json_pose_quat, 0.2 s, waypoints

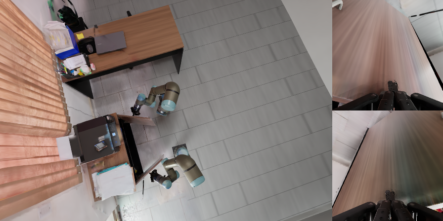R 404 -226 -45, 50 34 -79, -57 82 0, 0. L 368 426 -47, 53 -29 -80, 48 88 0, 0. Camera 129 156 1727, -5 -19 -98, -97 25 0
{"right": {"position": [0.404, -0.226, -0.045], "rotation": [0.307, -0.284, 0.904, 0.094], "gripper": 0.000}, "left": {"position": [0.368, 0.426, -0.047], "rotation": [0.309, 0.236, 0.918, -0.080], "gripper": 0.000}}

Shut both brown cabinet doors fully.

{"right": {"position": [0.409, -0.210, -0.046], "rotation": [0.313, -0.266, 0.907, 0.091]}, "left": {"position": [0.374, 0.412, -0.047], "rotation": [0.314, 0.220, 0.920, -0.075]}}
